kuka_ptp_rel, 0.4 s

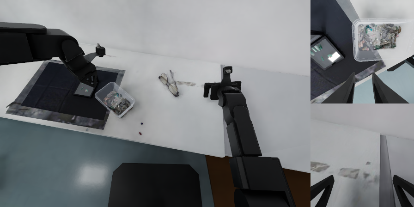R joints -5 8 0 -86 0 0 36, 601 -266 60, 82 -8 -56, -1 -99 14, 99. L joints 77 -50 -107 88 89 -3 -63, 536 272 140, -8 -10 -99, -64 -75 13, 29. Torso joints 40. Base. Camera 217 25 580, 47 -1 -88, 2 -100 2

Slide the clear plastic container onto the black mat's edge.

END
